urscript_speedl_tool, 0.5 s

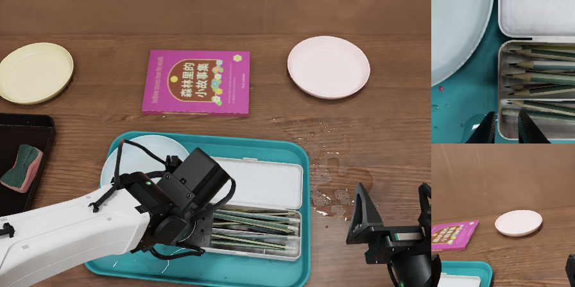R 225 525 234, -7 5 100, 98 16 6, 93. L -73 670 243, 7 95 29, 99 -3 -12, 17. Camera 729, -3 85 52, 100 4 0

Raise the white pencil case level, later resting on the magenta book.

speedl(in_tool([0.000, 0.000, 0.000, 0.00, 0.00, 0.00]), a=5) # right
rq_move(0) # right
speedl(in_tool([-0.001, 0.000, 0.000, 0.00, 0.00, 0.00]), a=5) # left
rq_move(209) # left
